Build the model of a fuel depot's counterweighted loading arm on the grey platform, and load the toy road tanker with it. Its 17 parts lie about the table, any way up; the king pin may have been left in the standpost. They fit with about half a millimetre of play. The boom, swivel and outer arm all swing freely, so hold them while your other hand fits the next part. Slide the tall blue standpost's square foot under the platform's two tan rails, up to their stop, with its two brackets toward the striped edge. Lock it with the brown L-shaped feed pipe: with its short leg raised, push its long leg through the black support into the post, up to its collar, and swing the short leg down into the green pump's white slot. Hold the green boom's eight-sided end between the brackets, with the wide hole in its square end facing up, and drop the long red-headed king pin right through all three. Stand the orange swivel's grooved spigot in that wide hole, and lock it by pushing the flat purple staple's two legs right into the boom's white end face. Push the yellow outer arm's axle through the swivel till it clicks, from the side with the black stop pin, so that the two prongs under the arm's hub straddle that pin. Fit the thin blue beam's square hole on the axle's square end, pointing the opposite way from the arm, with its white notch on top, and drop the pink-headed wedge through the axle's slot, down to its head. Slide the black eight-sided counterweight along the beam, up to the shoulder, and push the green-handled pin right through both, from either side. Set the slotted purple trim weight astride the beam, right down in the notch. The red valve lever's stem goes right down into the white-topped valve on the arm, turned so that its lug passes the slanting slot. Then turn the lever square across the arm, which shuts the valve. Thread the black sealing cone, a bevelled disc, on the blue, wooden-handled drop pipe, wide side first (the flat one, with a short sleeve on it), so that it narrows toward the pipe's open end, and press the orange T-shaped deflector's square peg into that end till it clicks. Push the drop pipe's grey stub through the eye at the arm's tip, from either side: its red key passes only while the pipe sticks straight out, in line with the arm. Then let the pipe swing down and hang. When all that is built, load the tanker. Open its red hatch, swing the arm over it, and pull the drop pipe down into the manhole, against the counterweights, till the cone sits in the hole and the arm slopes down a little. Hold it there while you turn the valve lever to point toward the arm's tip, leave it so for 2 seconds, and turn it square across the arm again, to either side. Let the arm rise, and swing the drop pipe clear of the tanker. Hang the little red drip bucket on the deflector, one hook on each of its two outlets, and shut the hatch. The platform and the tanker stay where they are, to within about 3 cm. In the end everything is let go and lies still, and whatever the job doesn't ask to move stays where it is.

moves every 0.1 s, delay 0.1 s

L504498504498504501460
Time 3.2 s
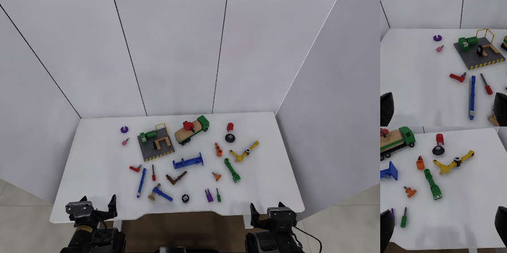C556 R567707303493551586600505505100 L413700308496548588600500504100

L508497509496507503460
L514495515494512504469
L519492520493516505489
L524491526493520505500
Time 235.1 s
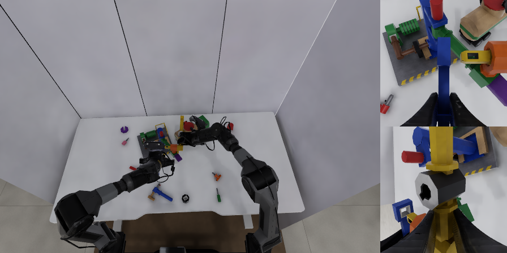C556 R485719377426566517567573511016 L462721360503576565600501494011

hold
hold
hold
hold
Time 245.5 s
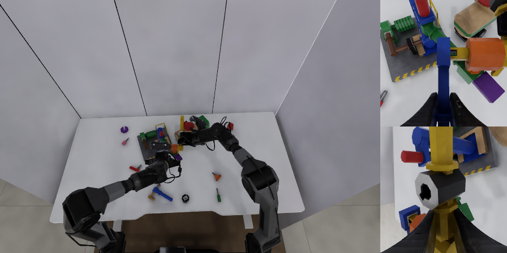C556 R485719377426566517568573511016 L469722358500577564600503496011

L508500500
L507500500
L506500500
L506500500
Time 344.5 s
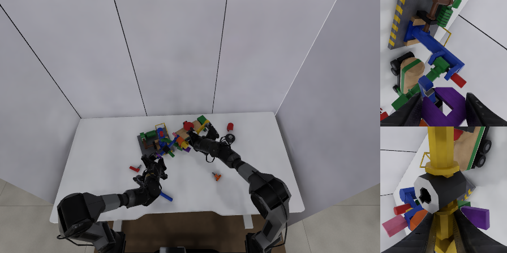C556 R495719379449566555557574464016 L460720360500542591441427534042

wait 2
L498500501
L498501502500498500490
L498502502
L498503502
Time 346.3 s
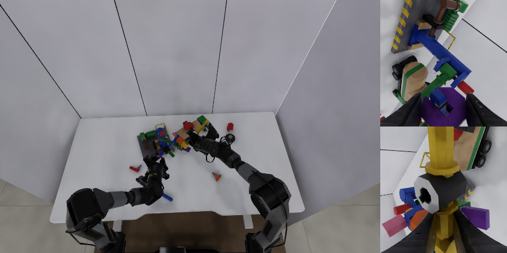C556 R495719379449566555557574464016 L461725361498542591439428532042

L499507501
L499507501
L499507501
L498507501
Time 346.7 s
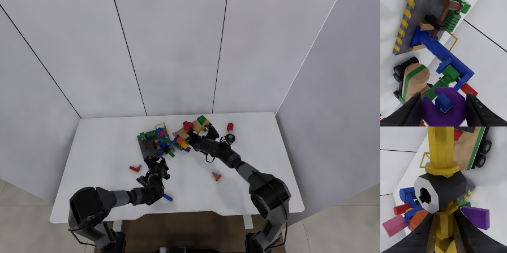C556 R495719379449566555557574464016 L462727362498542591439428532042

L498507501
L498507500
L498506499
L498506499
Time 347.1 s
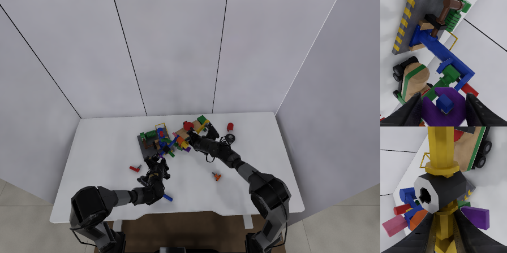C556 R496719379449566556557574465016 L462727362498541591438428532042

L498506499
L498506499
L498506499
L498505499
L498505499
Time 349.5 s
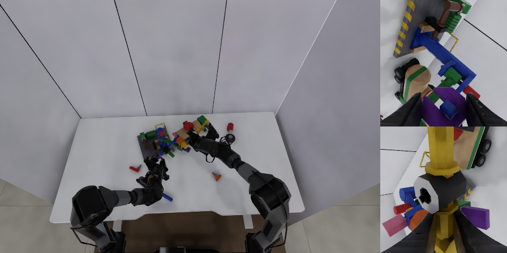C556 R495719379449566555557574464015 L461728362499541591440427532042

L500500500500500500516
L500500500500500500514
L502497500
L503495501
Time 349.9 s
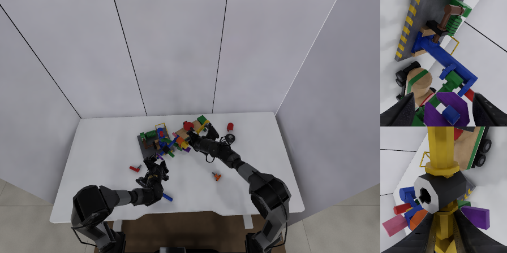C556 R495719379449566555557574464016 L460730362498542591441426533057

L503496501
L502496501
L502496501
L502496501
L502496501
L501497501
L500498500
hold
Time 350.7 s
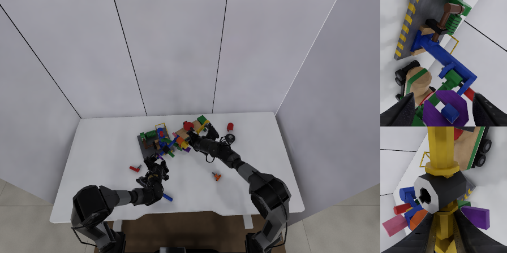C556 R495719379449566555557574464016 L460729362498541591441426532057

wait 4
L499497489498502500500
L497494478497504500500
L490500479493509502500
L484508486491513504500
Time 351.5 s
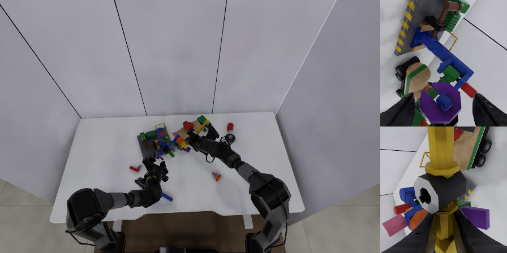C556 R495719379449566555557574464016 L460726359501542591440428534057

L479516496488517506500
L476520502487519507500
L476522503485519509500
L476523502484518510500
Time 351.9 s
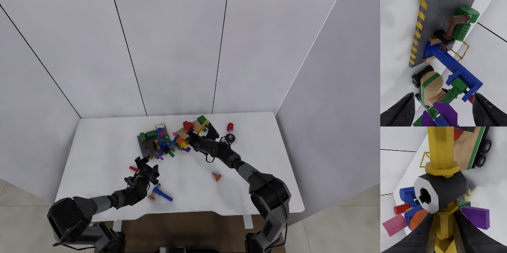C556 R495719379449566555557574464016 L451731358514555582451431554057

R501499500502500498490 L476523501483517511483
R502499500504500496490 L477522502483516511483
R501497500506501495490 L479518504484517511491
R499497498507500495490 L479517504484517510500
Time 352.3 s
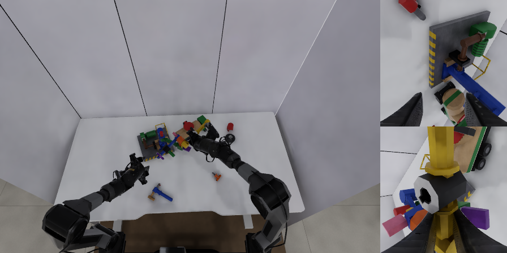C556 R496719380451565558559574467016 L442737360519570569469438572041

R499498497506500495490 L480519503483518509500
R499498496505500495490 L480520502482518508500
R498498496505500495490 L481519501482518508500
R498498496505500495490 L482518500483518508500
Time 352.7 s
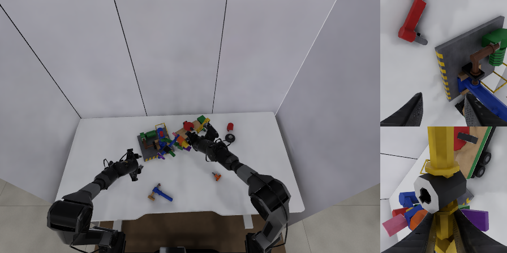C556 R496718380455565562563572471016 L435741362524582552488450586041

R498498496505500496490 L482518499483519508500
R498499496504500496490 L482517499483519508500
R499499495504500496490 L482516499483518509500
R499500495504500496490 L482516498483517509500
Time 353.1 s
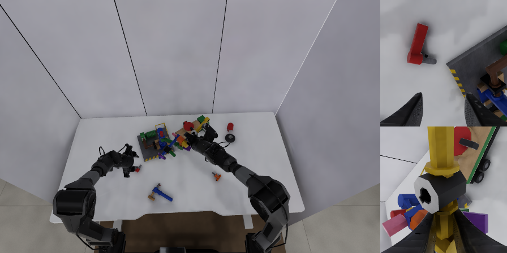C556 R496718380459564565567570474016 L430745364524591533510464593041

R499500495504500496490 L482515498483517510500
R499499496504500496490 L483514497484516509500
R499499496503499497490 L487511497488512507500
R499500496 L489510496489510506500
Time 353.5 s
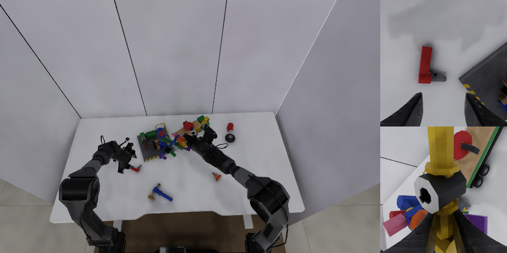C556 R496717380462562568569568476016 L425747365520596518527477593041

R499500496 L490510496490509506500
R499500496 L490510497489510507500
R499500496 L492508497492507505500
R499500496500500499516 L492508497492507505500
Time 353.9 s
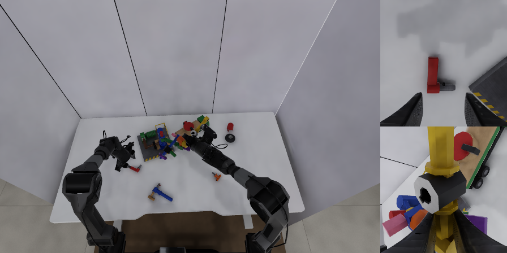C556 R496717380462562569570568477016 L422749365515599507537487592041

R500500497500500500516 L492508497492507505500
R501500499500500500513 L493507497492507505500
R504502501 L495506497493505504500
R504502501 L498505496495503502500
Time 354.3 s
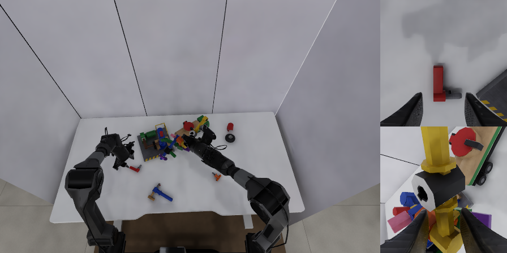C556 R494717379461561568569569477030 L420750366510600500544495590041

R503502501 L499504496497502501500
R502502501 L500504496497502501500
R502501501 L500504497497501501500
R502501501 L500503497
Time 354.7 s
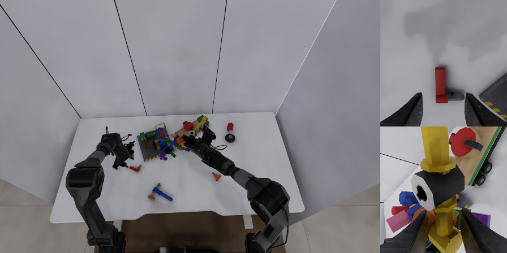C556 R494717379461562568569569478030 L420751365509600498545497589041

R502501501 L500502498
R502501500
hold
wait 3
L501510500500500500487
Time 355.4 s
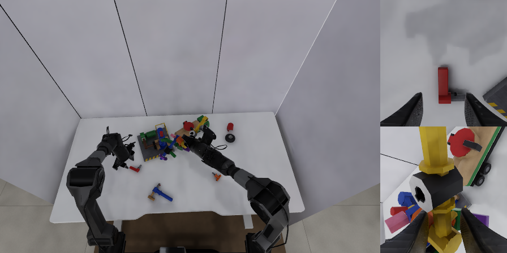C556 R495717379461562568569568478030 L420751365509600497546498589041

L502519500501500500487
L502518500501500501494
L502519500
L502517501
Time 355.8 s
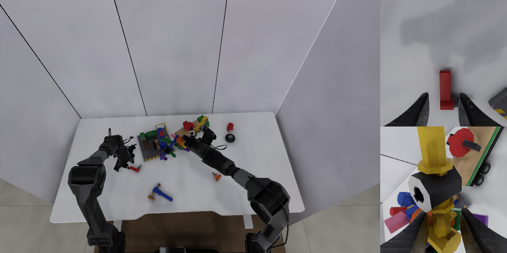C556 R495717379461562568569568477030 L420755364508600496546500589029

L501517501
L501512501
L501511501
L501510501
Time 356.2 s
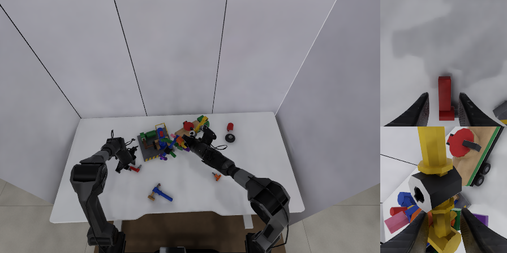C556 R495717379461562568569568477030 L421760364508600496546500589029

L501511500
L500509500
L501509500
L501509500
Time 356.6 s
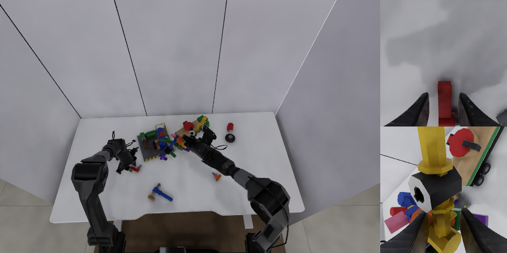C556 R495717379461562568569568477030 L421763364508600496546500589029

L501508500
L500506500
L500504500
L500502500
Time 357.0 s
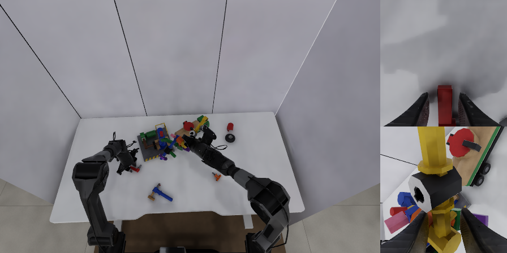C556 R495717379461562568569568477030 L421764364507600496546500589029

L501502500
hold
hold
hold
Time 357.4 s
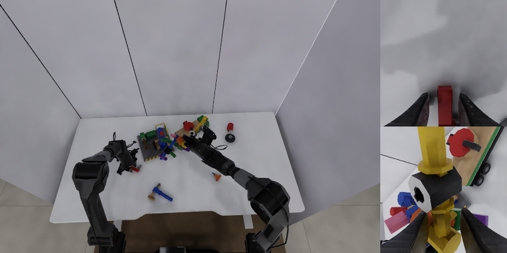C556 R495717379461562568569568477030 L421765364507600497546500589029

hold
hold
hold
hold
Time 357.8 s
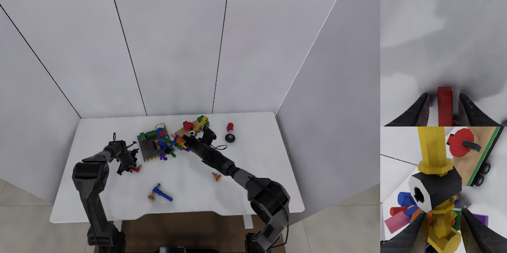C556 R495717379461562568569568477030 L421765364507600497546499589029

L501501500
L501502500500499500500
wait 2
L500500500500499500481
L500500500500499500481
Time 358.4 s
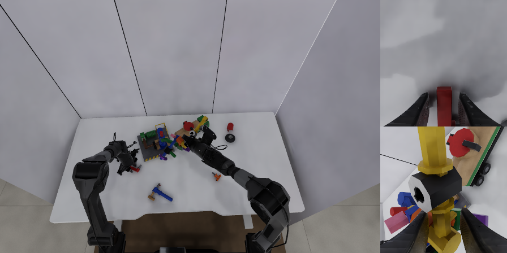C556 R495717379461562568569568477030 L421765364507600497546499589024

L500501500500499500490
hold
hold
hold
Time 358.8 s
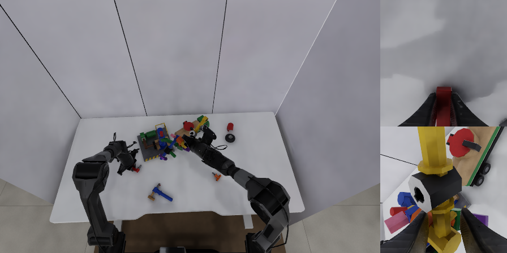C556 R495717379461562568569568477030 L421765364507600498546499589013

L500500500500500500487
hold
hold
hold
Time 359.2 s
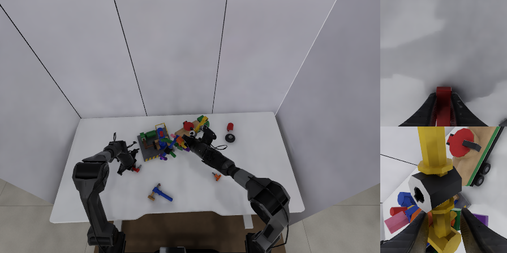C556 R495717379461562568569568477030 L421765364507600498545499589013

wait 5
R498495491501498500500 L502491499500499499490
R496489482501497500500 L504481500501499499490
R504485481503496498500 L510468497502497496490
R511483484504495496500 L515458495502495495490
R511489490504496496500 L513466495502496495490
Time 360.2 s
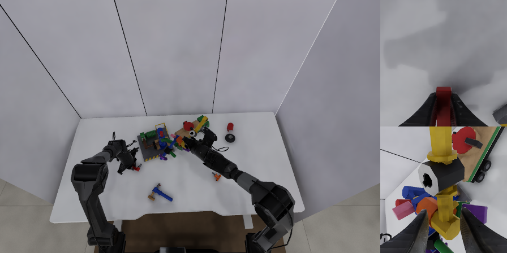C556 R496713374460561569571568481030 L423760364509600499543497590013

R504494493505494494500 L518468492501494494490
R499498496506492493500 L522467490502492492490
R497498497507490491500 L526465488502491491490
R495497497508489491500 L529464488502490490490
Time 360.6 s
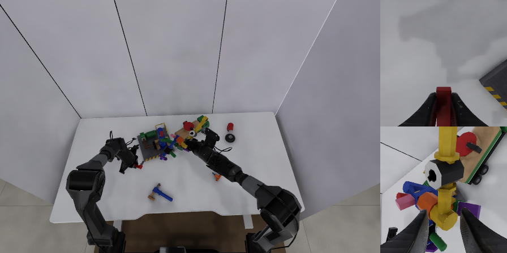C556 R498711372460560569577563490030 L430750361517598503535491593013

R494496496509488491500 L530464487502490489490
R493496496509488492500 L530464487503490489490
R492496496510488491510 L530464486503490489490
R492496496510487491510 L531463486503490489490
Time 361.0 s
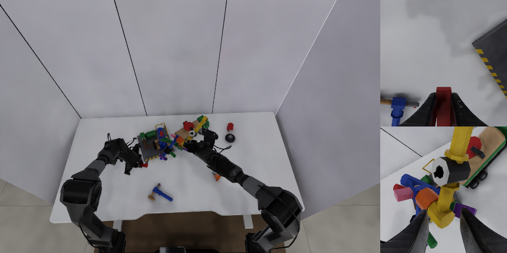C556 R498711372459559569583556502033 L438741358526596508524486596013

R491496495510487491506 L531464487502490489490
R491495494510487491500 L531463487502490488490
R491495494510488492500 L531463486503490488490
R491496494510487492500 L530464486503490489490
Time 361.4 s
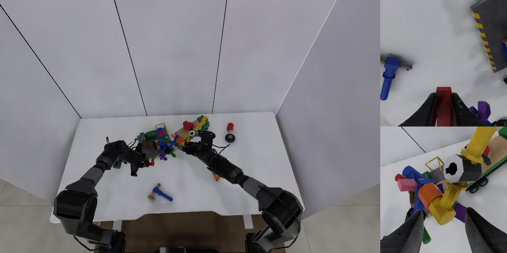C556 R497710370457558569588544519040 L449729353538591515509480598013

R491496494510487492500 L530464486503489489490
R491496494511487491500 L530464487503489488490
R491496494510488492500 L528465489503489489490
R491495494511487491500 L526465491504490489490
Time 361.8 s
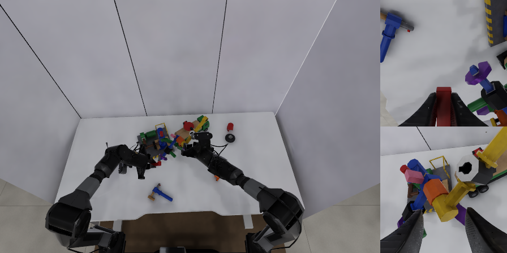C556 R496710369454556569589533532040 L458721349545587520497479598013

R491495493511486491500 L523468491504491490490
R491496494510487492500 L519472493504492491490
R490496493511486491500 L511480496503495494490
R490496492512485490500 L505488499502498497490
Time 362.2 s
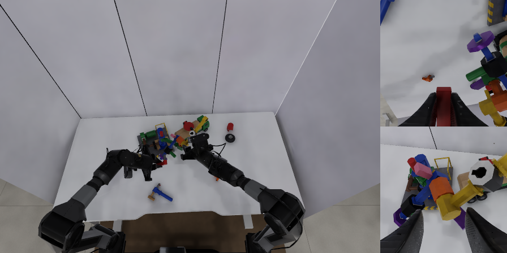C556 R495709368452554569587519546040 L465713346551582526485478597013

R489495491514484489500 L501492500
R489495490515483488500 L501492501
R489495490515483488500 L501492501
R490495490515483487500 L501492501
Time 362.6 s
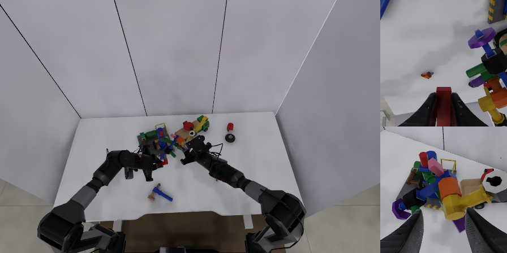C556 R493709366448552568578498562040 L466712345551582526484479596013

R490495490516483488500 L500493501
R490496490516483488500 L500494501
R490496489516483488500 L500496501
R490496489516484488500 L500498500
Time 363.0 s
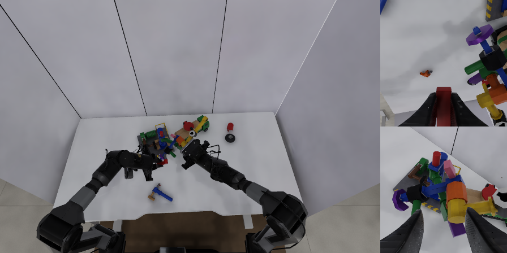C556 R491708364444550566567479572040 L466711345552581528484478596013

R490496489516484488500
R490496489516484489500
R491497491512489493500
R493498494507493497500
